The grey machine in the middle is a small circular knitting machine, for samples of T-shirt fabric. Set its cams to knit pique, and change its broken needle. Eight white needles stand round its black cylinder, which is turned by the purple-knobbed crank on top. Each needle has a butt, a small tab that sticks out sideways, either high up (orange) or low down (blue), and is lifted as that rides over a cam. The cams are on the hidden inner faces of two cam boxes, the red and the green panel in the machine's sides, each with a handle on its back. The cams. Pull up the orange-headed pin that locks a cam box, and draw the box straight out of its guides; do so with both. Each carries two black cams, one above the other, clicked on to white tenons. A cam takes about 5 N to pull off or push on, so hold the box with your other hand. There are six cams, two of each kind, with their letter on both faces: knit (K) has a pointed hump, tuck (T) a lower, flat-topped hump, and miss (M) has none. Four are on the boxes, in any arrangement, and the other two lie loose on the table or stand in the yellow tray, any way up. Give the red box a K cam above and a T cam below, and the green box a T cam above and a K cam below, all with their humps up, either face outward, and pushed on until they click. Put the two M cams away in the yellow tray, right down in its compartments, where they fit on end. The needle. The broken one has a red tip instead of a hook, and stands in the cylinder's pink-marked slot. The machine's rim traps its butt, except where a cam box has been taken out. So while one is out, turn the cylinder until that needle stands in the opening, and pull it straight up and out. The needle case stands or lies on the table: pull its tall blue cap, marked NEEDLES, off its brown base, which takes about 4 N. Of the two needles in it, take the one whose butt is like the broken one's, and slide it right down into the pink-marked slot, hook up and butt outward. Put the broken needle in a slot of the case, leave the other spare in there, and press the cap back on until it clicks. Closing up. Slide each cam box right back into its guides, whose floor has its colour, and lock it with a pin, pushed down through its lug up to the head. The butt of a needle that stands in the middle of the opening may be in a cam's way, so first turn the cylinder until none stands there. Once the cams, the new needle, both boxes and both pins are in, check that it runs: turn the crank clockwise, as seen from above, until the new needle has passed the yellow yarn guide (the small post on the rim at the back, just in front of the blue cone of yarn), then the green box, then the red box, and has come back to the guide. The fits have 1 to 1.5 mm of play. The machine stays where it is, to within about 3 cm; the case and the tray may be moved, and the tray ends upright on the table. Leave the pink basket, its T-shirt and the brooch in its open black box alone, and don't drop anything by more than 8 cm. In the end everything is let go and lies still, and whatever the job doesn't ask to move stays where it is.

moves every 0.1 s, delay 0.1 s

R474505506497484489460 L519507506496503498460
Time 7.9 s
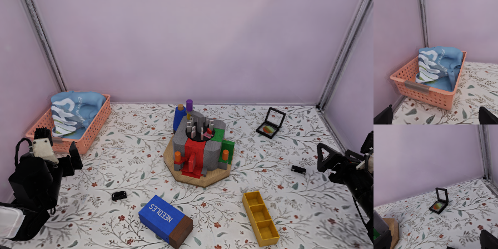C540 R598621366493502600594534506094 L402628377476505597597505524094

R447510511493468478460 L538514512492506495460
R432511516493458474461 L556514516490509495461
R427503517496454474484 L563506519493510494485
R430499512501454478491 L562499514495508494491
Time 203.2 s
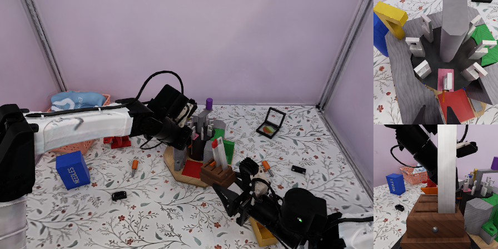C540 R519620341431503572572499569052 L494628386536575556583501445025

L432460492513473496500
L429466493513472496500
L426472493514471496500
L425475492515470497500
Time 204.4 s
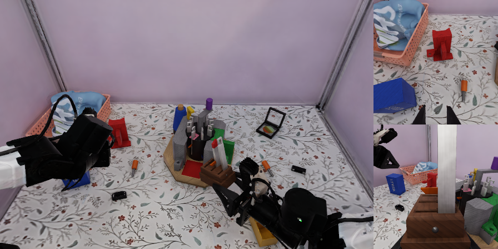C540 R519620341431503572572499569052 L431625368485555582599505515025

L460523491521483492500
L468524493521488492500
L468524499516490496500
L466523506510489499500
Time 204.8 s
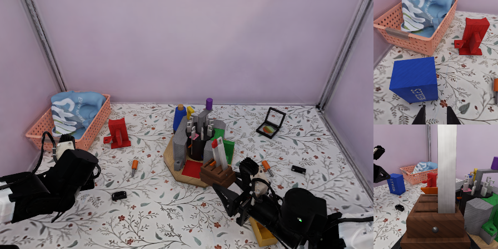C540 R519620341431503572572499569052 L418640362475549584596502527025

L476509510509491500500
L489498510508495500500
L502489509509499499500
L503487508509500499500
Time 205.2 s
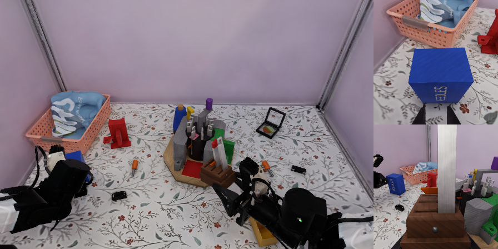C540 R519620341431503572572499569052 L411645363468548582594502535025

L503489506508500499500
L502489505507500500500
L501491504506500500500
L500493503505499500500
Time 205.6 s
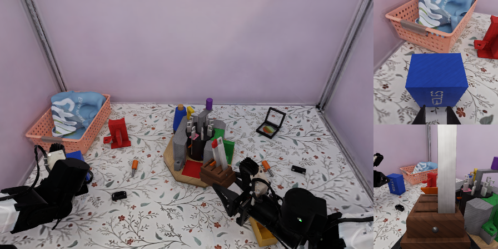C540 R519620341431503572572499569052 L411643364468546583594501535025

L500494502504499499500
L500496501
L500498500
hold
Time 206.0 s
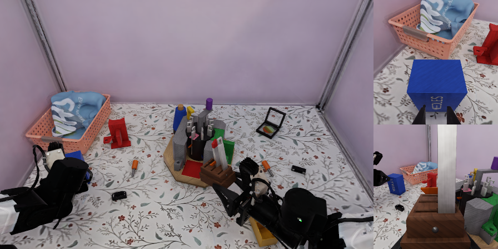C540 R519620341431503572572499569052 L411641365468542585593499536025

hold
hold
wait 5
L502501512502503499540
L504500525505505498540
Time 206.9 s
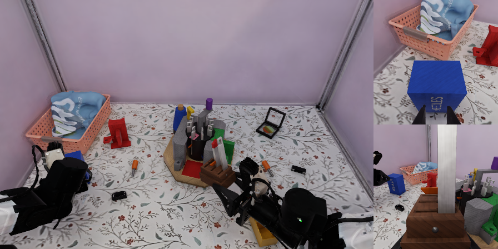C540 R519620341431503572572499569052 L411641365468542585593499536041

L502504529504505499540
L500504530504504498531
L497506524502503499524
L493509520500501499509
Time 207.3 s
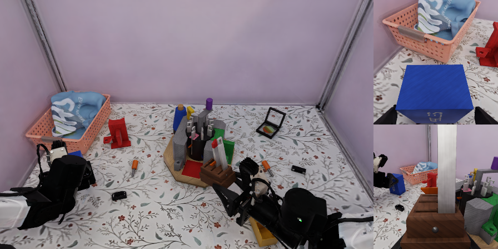C540 R519620341431503572572499569052 L409646371468542585593500536094

L495507514
L499502509
L503496507502503498500
L503495506502502498500
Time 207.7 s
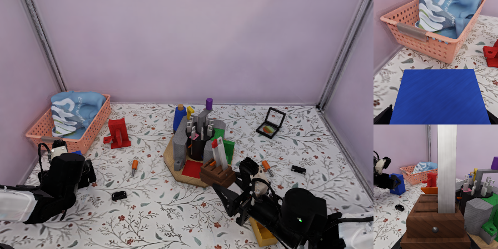C540 R519620341431503572572499569052 L407648373466544584593502536094

L502496505
L502496505
L502496505
L501497504
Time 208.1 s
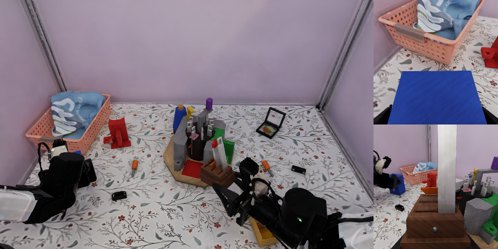C540 R519620341431503572572499569052 L408648374468543584593501536094

L501497503
L501498502
L501498501
L501498501
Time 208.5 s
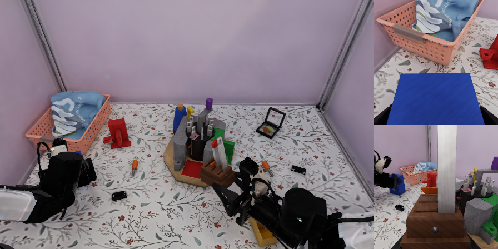C540 R519620341431503572572499569052 L408648374468543585594500535094

L501498501
L501498501
L501498501
L501498501
L501498501
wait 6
L499501500500500501460
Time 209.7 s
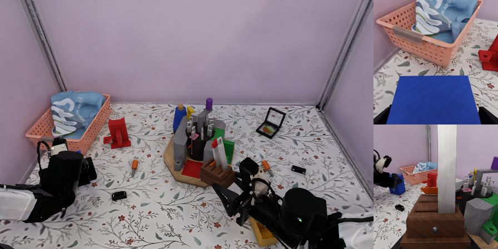C540 R519620341431503572572499569052 L408647375468543585594500535094

L499501500500500501460
L499501500500500501460
L499501499500500501460
L500501500500500501460
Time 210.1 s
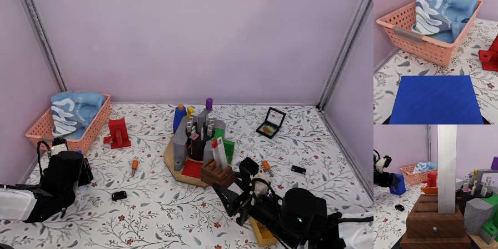C540 R519620341431503572572499569052 L408647375468543585594500535071

L499501500500500500460
R494521504491500489490 L498491493494501502490
R488541508483499478490 L496481487488502504490
R478519515485500483490 L515459498491508500490
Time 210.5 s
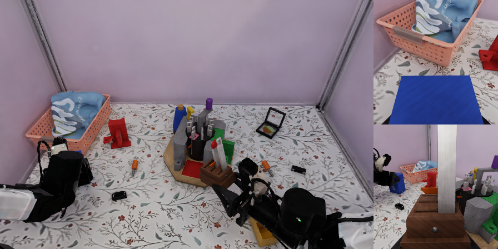C540 R517623342431510572572498569052 L408645374468544584594502535071

R473492519490501493490 L534445510497514493490
R482489515494501498490 L552454516495520491490
R491495509496501499490 L561468515492524491490
R499506504496501497490 L566475512491526491490
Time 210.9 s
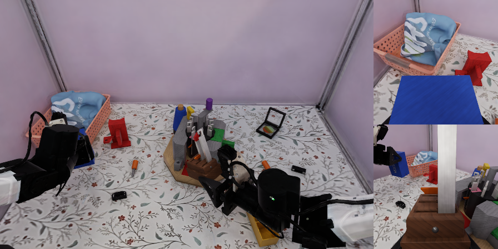C540 R510618346432516571572500569052 L419624380483543588597493522071

R500510503497501496490 L568476509491527490490
R500506503497501498490 L569471505492528490490
R499504503 L571466502493528489490
R499502503 L571463496493528489490
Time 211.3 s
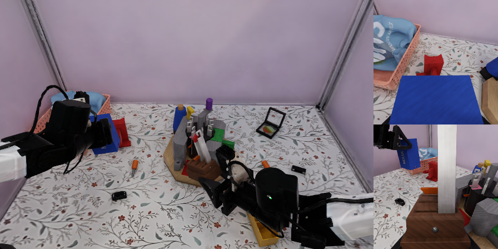C540 R510621346432521571572499569052 L439613385508547588599484499071

R499499503 L571464492493529489490
R500498502 L569464485493529490490
R500498501 L568463482493529490490
L567461476493530490490
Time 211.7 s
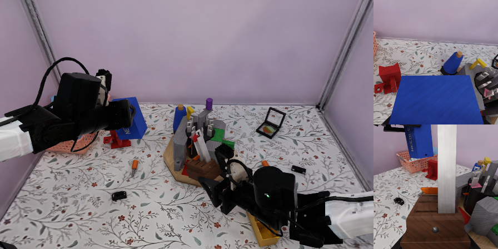C540 R510621347433521571573500569052 L459599384535547581593474475071

L566459472493530490490
L563459465492531491490
L561459461492531491490
L556452462496529489490
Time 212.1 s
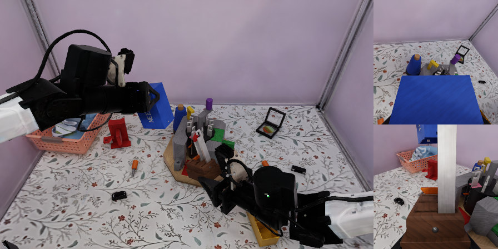C540 R510621347433521571573500569052 L476586379556545569583465455071

L552446464500526488490
L540471467499520492490
L530497469497515496490
L517513477496510499490
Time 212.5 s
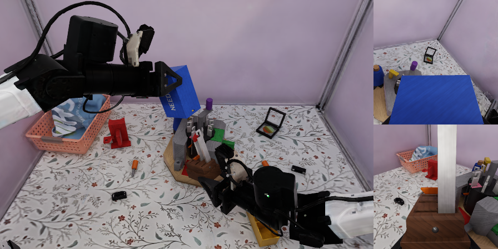C540 R510621347433521571573500569052 L490572371574538556567459438071

L510514486496506500490
L505508491497504499490
L504502493498503498490
L503502493498503498490
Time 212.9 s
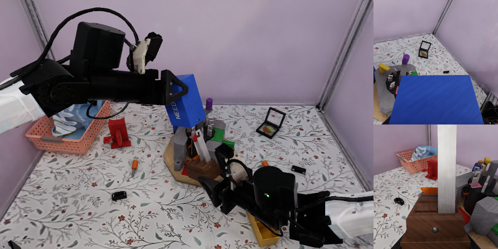C540 R510621347433521571573500569052 L493575368576540551565458437071

L503502493498503498490
L503501494498503498490
L502499495499502498490
L501496496
L500496497
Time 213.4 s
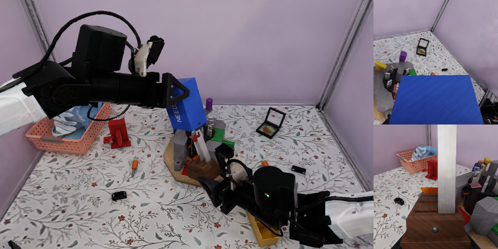C540 R510621347433521571573500569052 L493576367577541549564457436071

L499496498
L498495499
L498496500
L499498500
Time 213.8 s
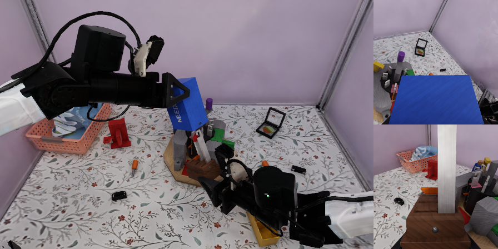C540 R510621347433521571573500569052 L493575366578540549563456435071

hold
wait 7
L502502502502500498490
L504503503503499496490
L506509500503499495490
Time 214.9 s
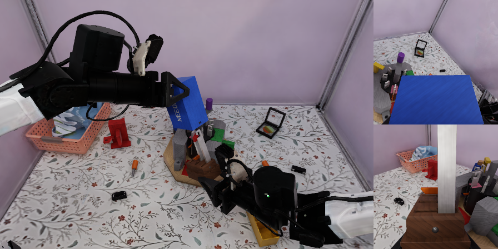C540 R510621347433521571573500569052 L494575366578539549562456435071

L507511497503499495490
L507513493503499496490
L506514492503498496490
L505516491502498497490
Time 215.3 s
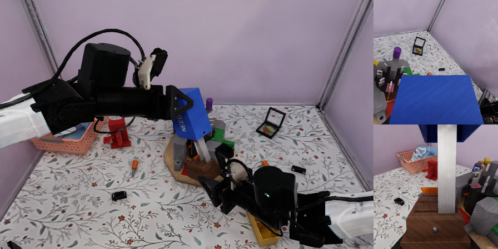C540 R510621347433521571573500569052 L496583363579537548561456434071

L503517491501499498490
L502513494
L502510496
L502508497502498498490
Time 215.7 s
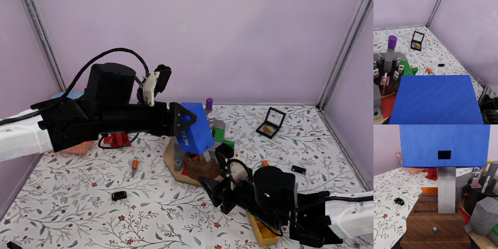C540 R510621347433521571573500569052 L498590360579538547561455434071

L501504499502498498490
L500503499
L499503500501498499490
L499504499
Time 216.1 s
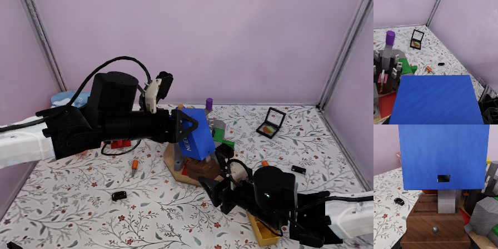C540 R510621347433521571573500569052 L498592359580537548561455434071

L500506498500499501490
L500507498
L499506499
L499506500
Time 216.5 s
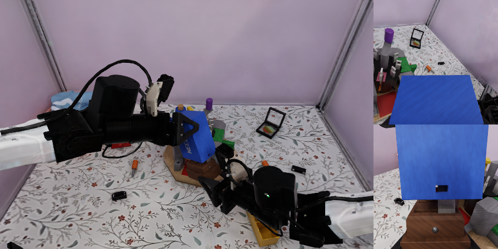C540 R510621347433521571573500569052 L499594358580538547561455434071

L498504501
L498501501
hold
L498501501
hold
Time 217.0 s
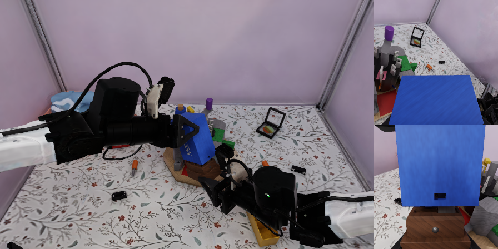C540 R510621347433521571573500569052 L499595358579538548561456434071

hold
hold
L500498500
hold
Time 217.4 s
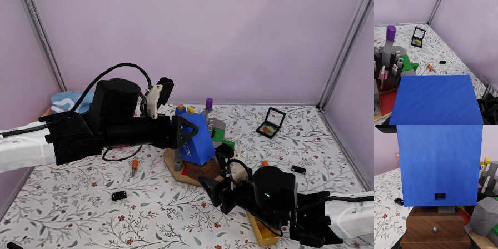C540 R510621347433521571573500569052 L499595358579538548562456435071

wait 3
L500502498
L501504496501501500490
L502506496
L502507496
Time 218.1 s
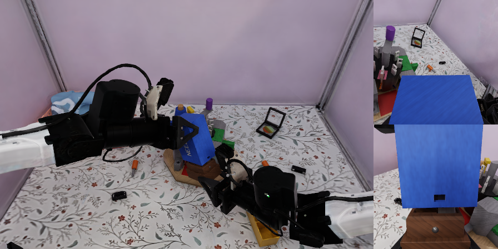C540 R510621347433521571573500569052 L499596357579538548561456434071

L502506497
L502507497500500501490
L501505498
L500503499
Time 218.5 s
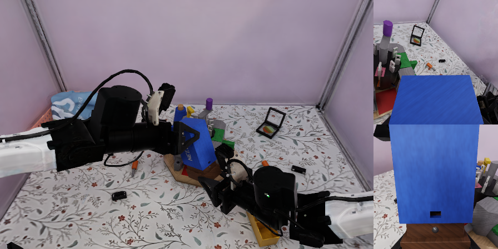C540 R510621347433521571573500569052 L499598356579538548561456434071

L500503500
L500503500
L500502500
L500502500
L500502500
L500502500
L500502500
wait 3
R500498500 L501504500
R499497500501500501490 L502506499499499499490
R499495500 L502510498499500500490
